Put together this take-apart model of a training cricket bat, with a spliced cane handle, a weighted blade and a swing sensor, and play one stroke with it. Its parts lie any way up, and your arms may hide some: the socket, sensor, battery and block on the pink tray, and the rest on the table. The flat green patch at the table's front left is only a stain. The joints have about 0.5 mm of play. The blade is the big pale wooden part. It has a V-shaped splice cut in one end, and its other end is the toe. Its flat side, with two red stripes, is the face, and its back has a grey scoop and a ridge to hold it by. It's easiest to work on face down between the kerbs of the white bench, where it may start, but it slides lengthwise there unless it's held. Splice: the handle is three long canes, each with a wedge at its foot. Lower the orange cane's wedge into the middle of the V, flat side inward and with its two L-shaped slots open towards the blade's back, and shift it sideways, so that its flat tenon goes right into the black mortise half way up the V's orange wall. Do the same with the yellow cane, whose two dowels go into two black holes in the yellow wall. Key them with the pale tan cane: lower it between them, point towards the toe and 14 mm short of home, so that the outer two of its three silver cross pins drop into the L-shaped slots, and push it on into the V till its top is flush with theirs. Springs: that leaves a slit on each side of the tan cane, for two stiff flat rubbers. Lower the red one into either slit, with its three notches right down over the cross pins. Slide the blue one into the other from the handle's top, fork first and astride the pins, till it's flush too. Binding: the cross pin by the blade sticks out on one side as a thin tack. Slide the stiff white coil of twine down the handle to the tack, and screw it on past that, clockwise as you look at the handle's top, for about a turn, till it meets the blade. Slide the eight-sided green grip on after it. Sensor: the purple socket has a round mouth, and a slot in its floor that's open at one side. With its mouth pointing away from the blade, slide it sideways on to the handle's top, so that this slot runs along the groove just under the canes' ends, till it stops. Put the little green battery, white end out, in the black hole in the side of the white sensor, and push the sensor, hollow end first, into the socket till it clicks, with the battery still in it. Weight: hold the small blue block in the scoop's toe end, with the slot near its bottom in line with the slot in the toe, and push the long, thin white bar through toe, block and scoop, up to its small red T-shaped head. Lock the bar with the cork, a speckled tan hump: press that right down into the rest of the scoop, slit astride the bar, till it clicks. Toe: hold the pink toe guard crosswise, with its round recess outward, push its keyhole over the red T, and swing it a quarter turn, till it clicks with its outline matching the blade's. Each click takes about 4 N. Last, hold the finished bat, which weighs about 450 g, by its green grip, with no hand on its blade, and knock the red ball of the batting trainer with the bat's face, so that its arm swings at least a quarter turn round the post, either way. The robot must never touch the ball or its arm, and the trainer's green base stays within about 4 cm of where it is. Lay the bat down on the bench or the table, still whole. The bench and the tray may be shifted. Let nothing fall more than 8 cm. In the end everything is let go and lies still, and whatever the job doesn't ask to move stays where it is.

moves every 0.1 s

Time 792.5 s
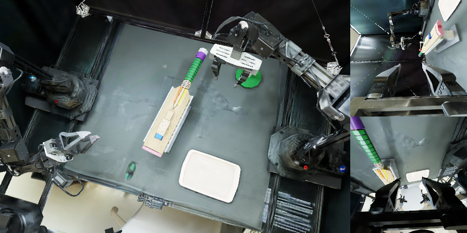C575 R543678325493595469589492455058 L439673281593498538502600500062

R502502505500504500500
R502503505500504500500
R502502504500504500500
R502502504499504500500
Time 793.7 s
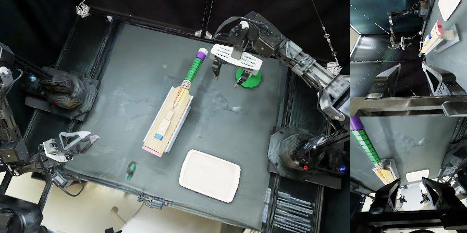C575 R543678325493595469589492455058 L439673281593498538502600500062

R501502505500504500500
R501502505500504501500
R501503505500504500500
R501503505499504500500
R501502505500504500500
R501503505500504500500
R501503505500504500500
R501502505500504501500
R501502505500504501500
R501503504499504500500
R501503504499504500500
R501502505500504500500
R501502505500504501500
R501502505500504501500
R501503505499504500500
R501503504499504500500
R501502505500504500500
R501502505500504500500
R501502505500504501500
R501502505500504501500
R501503505499504500500
done
